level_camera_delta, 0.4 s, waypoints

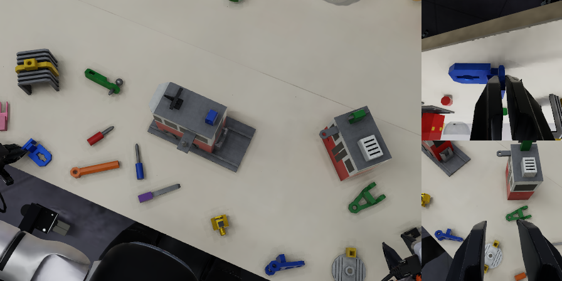R 270 686 20, -24 69 68, 94 0 33, 27. L -389 923 215, 33 87 38, -75 0 66, 6. Camera 946, 0 97 25, 100 0 0

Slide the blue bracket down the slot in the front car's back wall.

R493503517507494510525 L500481501500500500494
